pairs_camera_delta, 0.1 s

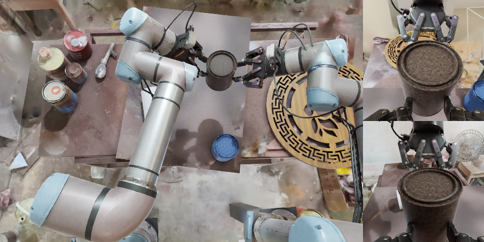R 192 -170 888, -76 5 65, 15 -96 25, 51. L 80 -187 892, 71 27 65, -14 96 -25, 50. Camera 1171, 4 -24 -97

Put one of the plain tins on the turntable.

R: position x=-7 y=-15 z=+17 rotation rx=+0.2 ry=-0.2 rz=-1.0 grip=-1 | L: position x=-1 y=-14 z=+16 rotation rx=+0.0 ry=-0.2 rz=-0.8 grip=+1
